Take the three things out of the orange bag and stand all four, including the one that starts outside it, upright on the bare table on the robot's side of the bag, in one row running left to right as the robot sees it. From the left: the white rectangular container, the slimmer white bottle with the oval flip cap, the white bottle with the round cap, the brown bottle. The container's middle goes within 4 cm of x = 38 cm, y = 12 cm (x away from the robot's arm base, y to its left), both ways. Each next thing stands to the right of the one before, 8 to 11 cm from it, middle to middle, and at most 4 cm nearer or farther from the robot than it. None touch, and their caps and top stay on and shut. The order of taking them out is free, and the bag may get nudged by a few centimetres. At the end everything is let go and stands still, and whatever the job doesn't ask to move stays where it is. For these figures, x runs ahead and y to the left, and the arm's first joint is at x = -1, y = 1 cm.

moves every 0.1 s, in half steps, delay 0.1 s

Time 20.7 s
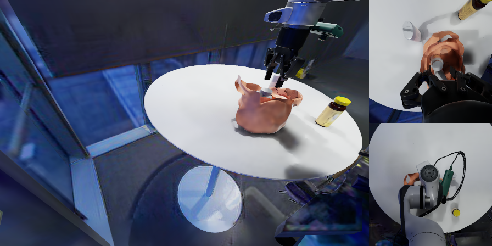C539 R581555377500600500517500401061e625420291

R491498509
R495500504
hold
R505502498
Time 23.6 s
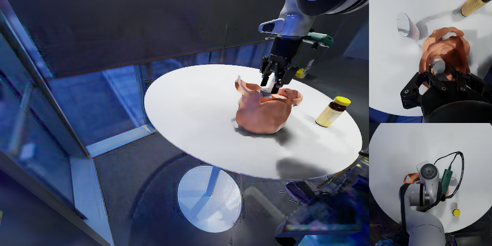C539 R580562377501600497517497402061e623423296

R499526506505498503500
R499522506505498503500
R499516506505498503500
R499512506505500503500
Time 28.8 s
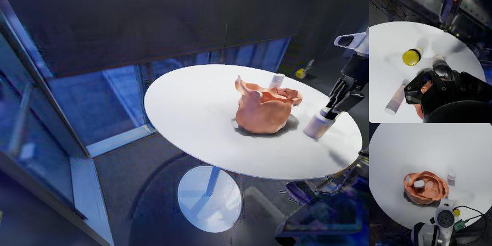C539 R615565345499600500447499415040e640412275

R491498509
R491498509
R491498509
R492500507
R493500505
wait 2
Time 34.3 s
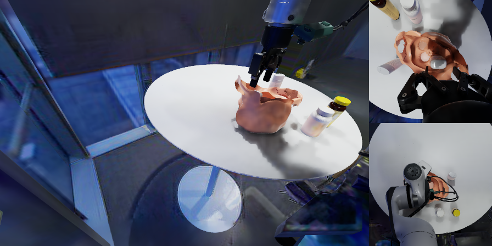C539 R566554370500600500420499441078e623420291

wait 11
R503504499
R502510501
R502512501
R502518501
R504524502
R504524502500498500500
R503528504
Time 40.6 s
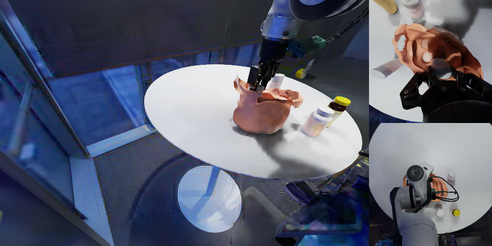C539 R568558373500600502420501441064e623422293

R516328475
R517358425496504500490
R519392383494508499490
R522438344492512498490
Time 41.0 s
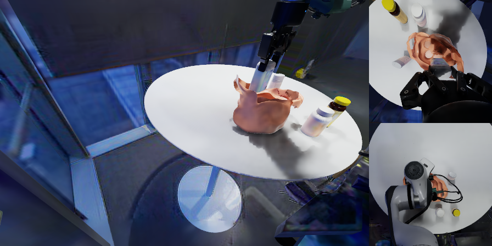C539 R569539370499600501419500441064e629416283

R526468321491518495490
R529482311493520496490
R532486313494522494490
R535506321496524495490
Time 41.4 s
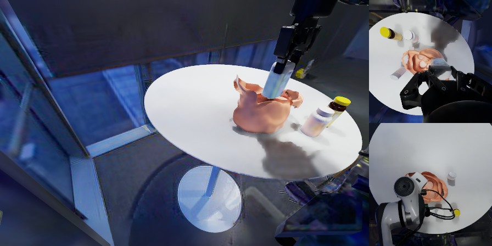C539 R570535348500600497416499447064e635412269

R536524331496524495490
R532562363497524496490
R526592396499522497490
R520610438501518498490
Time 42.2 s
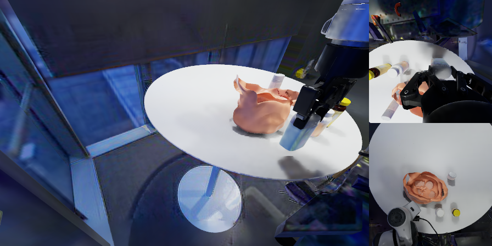C539 R576557319502600494408500460064e636411264

R492554498
R493538501
R493528501
R492514502
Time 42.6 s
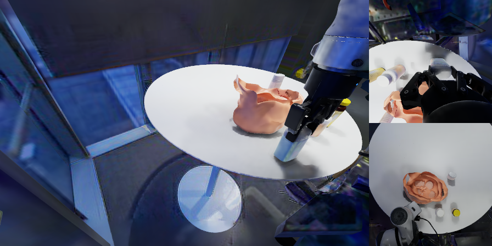C539 R576566319502600493408499461064e630413271

R492506502
R492500502
R492500502
R492500502
R492500502
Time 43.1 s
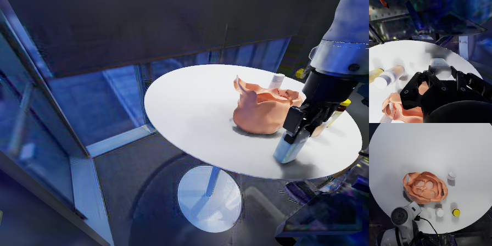C539 R576567319502600493408499461064e629413273

R495500502
R496500503
hold
hold
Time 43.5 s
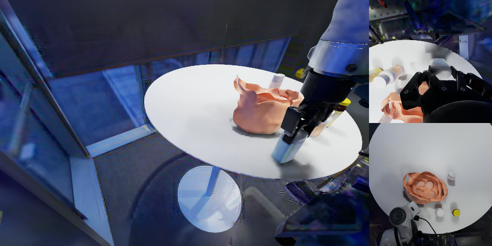C539 R574567319503600493408500462064e628413273

hold
hold
hold
hold
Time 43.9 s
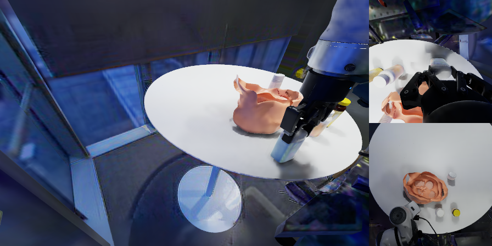C539 R575567319503600493407500462064e628414273

hold
R503500499500500500522
R503500499500500500522
R503484499500500500522
R503466499500500500515
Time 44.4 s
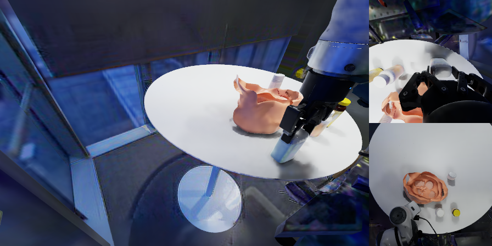C539 R575568319503600493407500462075e629413273

R501432498500500500506
R502402496
R512374520
R521360541502502501500
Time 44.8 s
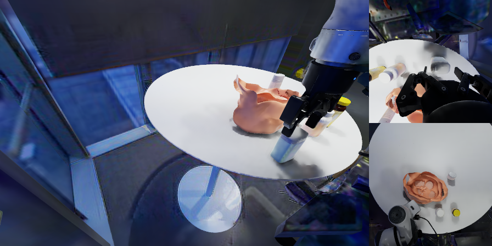C539 R574561321503600494407501462086e632412269

R538382577501506503488
R550414606501506503488
R559452627501508503490
R559478636499508502500
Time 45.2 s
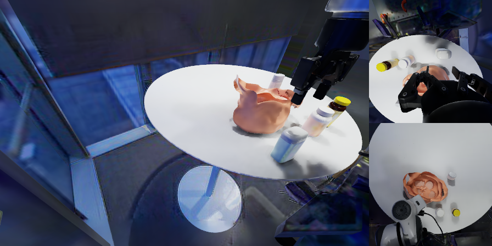C539 R579545333502600497406501467074e639411262

R554494640497508501500
R549500642496508498500
R543504643496508498500
R542504645497508501500
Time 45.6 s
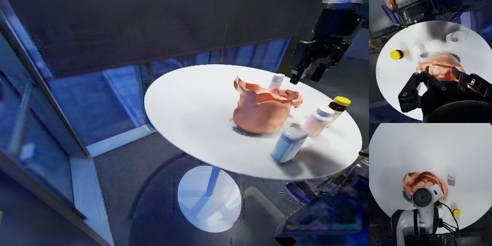C539 R588543354501600499403500475074e638411270

R541504647497508501500
R543502648497508501500
R541502647498508499500
R540502646498508499500
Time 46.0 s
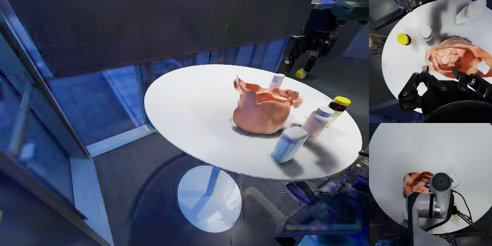C539 R596544376500600501402500483074e635415283

R535510634
R530516623496500500500
R521526597
R513536577495496502500
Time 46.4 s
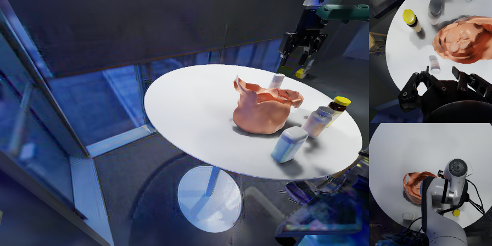C539 R603545395500600502401501488074e633420295

R501536548495496502500
R494532528495494502500
R488518514496494503500
R486506509498494504500
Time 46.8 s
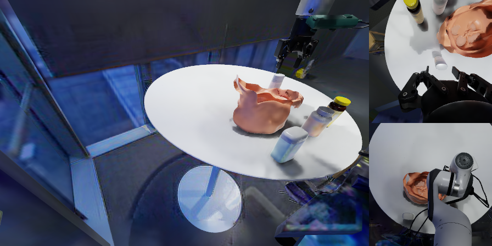C539 R606551403502600501401502489074e632425303

R486496504498494504500
R487492502498494504500
R487492502498494504500
R488494501498494504500
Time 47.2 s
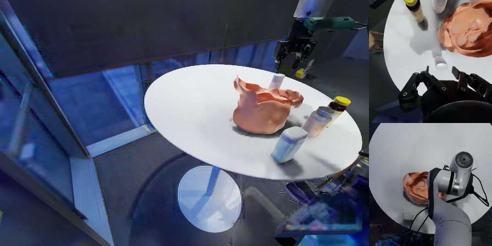C539 R606552404502600501401502488074e631425304

R489494499498496504500
R491496495
R494498494
R497500496
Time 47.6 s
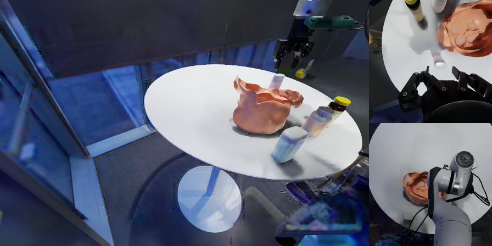C539 R605551404500600501401500486074e631425304

hold
hold
hold
hold
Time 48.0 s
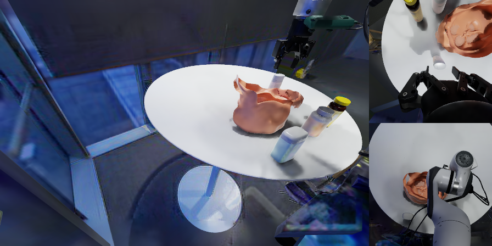C539 R604551404500600500401500486074e631426304

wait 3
R497510501
R495522502
R494532503
R493540505
R491542509
R492542511
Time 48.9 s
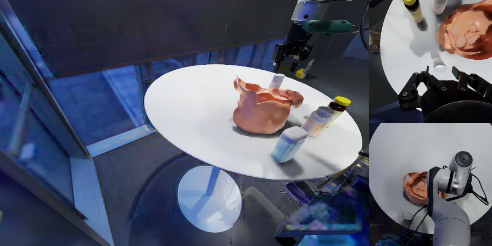C539 R604555403501600498401500486074e630427306

R493542512
R493540512
R493540512505502503500
R493540512505502503500
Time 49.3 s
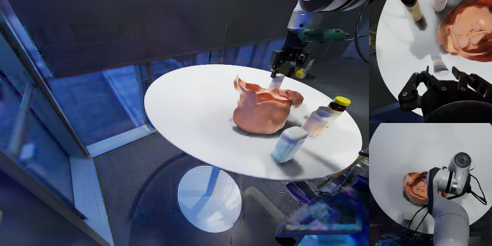C539 R604562403501600498401501486074e629429309

R493532512505500503500
R493526512505500503500
R493516512505500503500
R492512511505500503500
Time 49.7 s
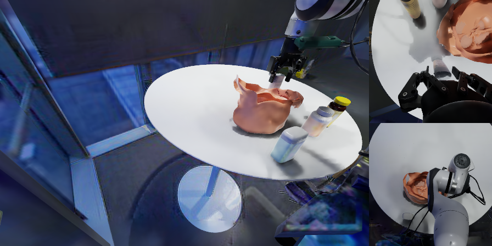C539 R604565403501600497401501487074e628431311

R493506510505500503500
R493504510505500503500
R493504510505500503500
R493504510505500503500
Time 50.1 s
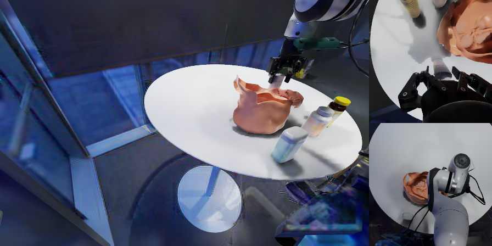C539 R604566403501600497401500487074e628432311

R494504506505500503460
R496504503504500502460
R500502500502500501460
R502500496500500500460
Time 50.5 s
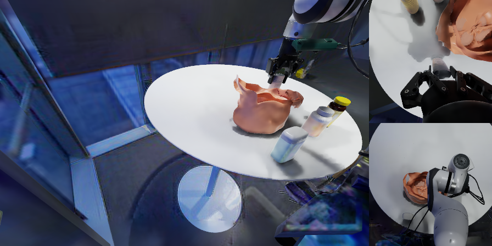C539 R603567404500600500401500487050e628432312

R505498496500500500460
R505498496500500500460
R505482496500500500460
R505466496500500500460
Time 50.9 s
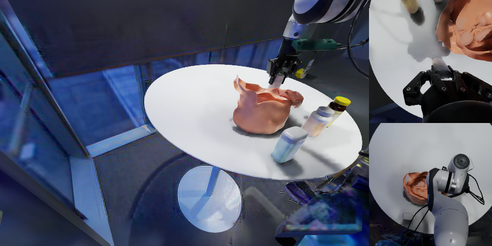C539 R603567405500600500401500487047e628432311

R503444495
R501424494
R503392490
R504368484
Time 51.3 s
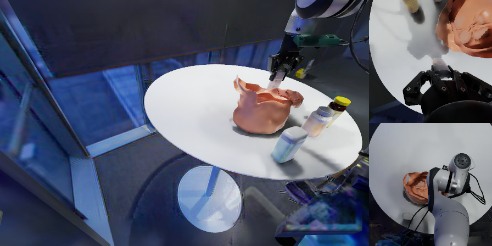C539 R603562406499600502401499487047e629430309

R505346478
R506334472
R503362431
R499394391497500494490
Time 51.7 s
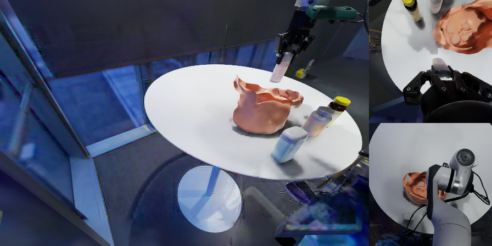C539 R602543404497600501401497487047e632423300

R495438352497500494490
R491468327497502494490
R492482316497504494490
R493486319501504494490
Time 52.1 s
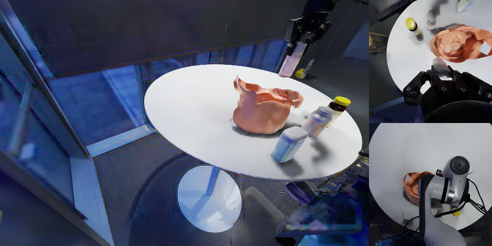C539 R599534388497600499401497485047e636416286

R494486324503504495490
R495484327505504496490
R496484330506504497490
R495484332506506497490
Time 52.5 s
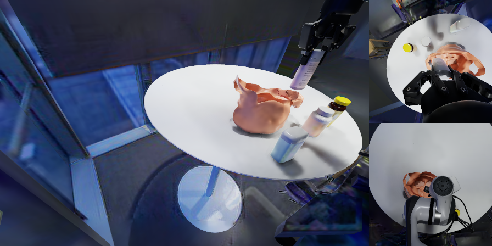C539 R596534363498600497401498485047e640411270

R495506341506506497490
R492528350507506499490
R494570384506506501490
R495600416504506500490
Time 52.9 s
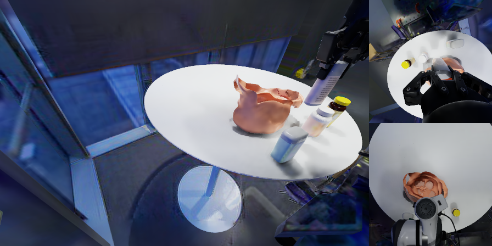C539 R594537341500600498401500484047e646410255

R499612452502506501490
R497614476500506500490
R493602492500506500490
R488590498500506500490
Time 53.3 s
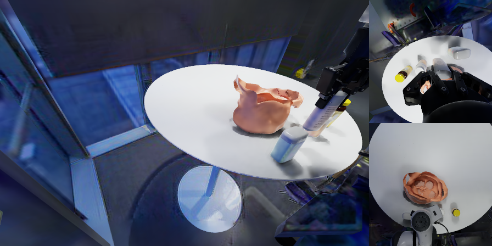C539 R596552333500600501401500484047e644410257

R487570500498506499490
R486552501
R487538502
R486528504
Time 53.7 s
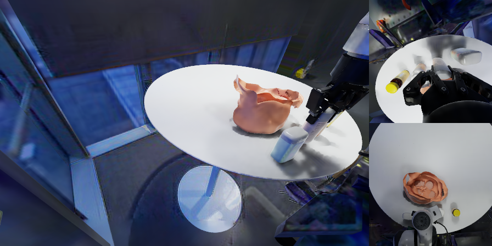C539 R596563332500600500401500485047e638411268

R487516507
R487508507
R487500507
R486498509
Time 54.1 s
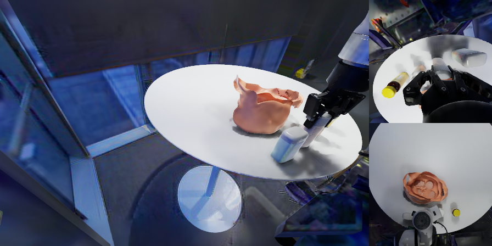C539 R596566332500600500401500485047e636412271

R486496509
R487496507
R488498505
R493500501
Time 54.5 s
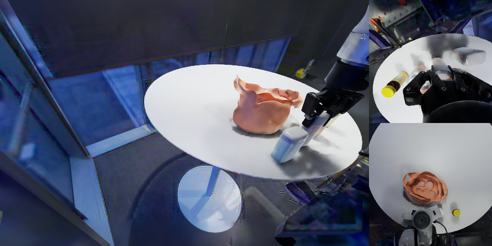C539 R595566333500600500401500486047e635412272

hold
hold
hold
R504498500
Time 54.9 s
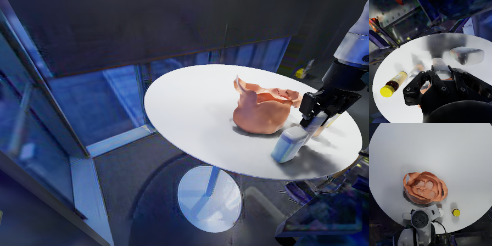C539 R594566333500600500401500487047e635412272

R504498500
R504498500
hold
hold
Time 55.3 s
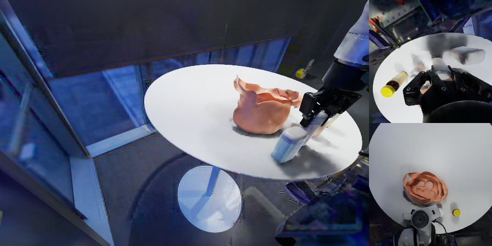C539 R594566333500600500401500487047e635412272

hold
hold
R500498500500500500526
R500498500500500500526
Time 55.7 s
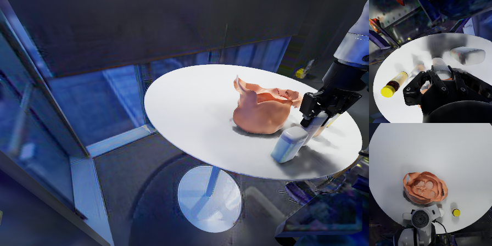C539 R594566333500600500401500487047e635412272

R500484500500500500526
R501470498500500500519
R501444498502500501510
R501424498
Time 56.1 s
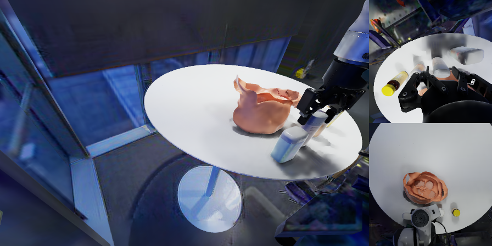C539 R594565333501600499401501487073e636412270

R502398496
R503382495
R503380495
R502386492
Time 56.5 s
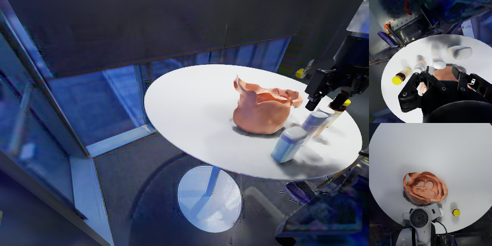C539 R594552334501600500401501487074e643410259

R502406492
R500424491
R499446493
R499462493
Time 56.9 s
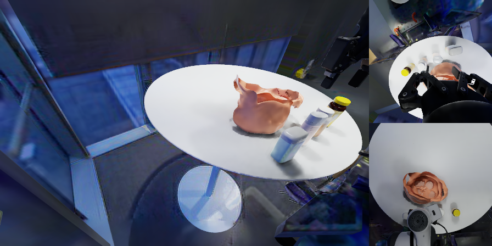C539 R594537333501600501401501488074e650411247

R498480495
R497492496
R497500496
R496502498
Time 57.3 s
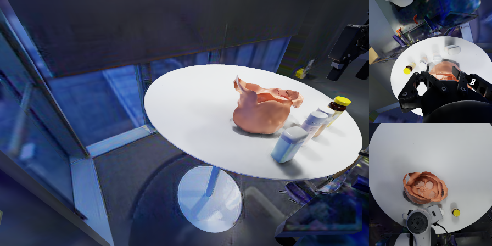C539 R595533333501600501401501488074e652412244

R496502498
R495502497
R495502497
R495502497
R496502498
R496502498
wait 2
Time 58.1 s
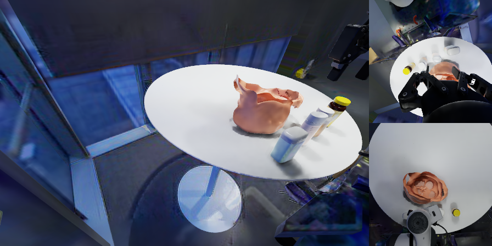C539 R594533333500600501401500487074e652412244

hold
hold
hold
hold
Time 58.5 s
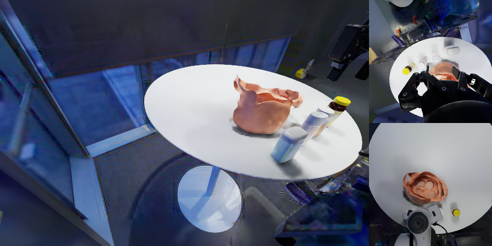C539 R594533333500600500401500487074e652412244

hold
hold
hold
hold
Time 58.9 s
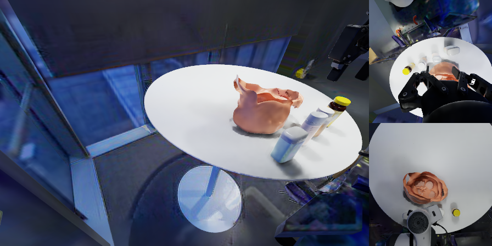C539 R594533333500600500401500487074e652412244

hold
hold
hold
hold
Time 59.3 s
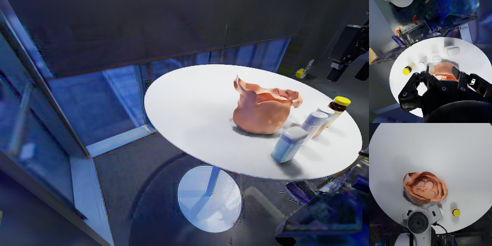C539 R594533333500600500401500487074e652412244

done
